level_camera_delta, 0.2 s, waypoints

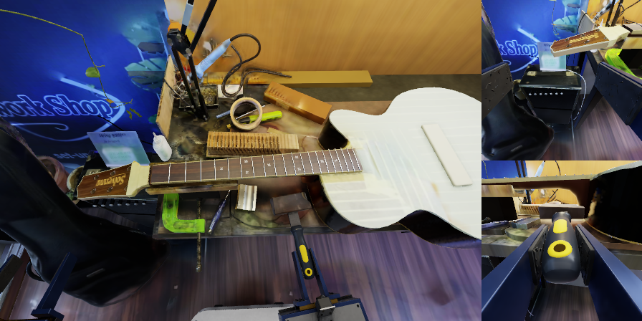R 142 504 25, -17 5 98, 98 -1 17, 27. L -341 425 9, -4 38 92, 100 0 4, 86. Camera 535, 1 89 45, 100 -2 0

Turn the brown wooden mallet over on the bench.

R497488500492500501473 L500500500
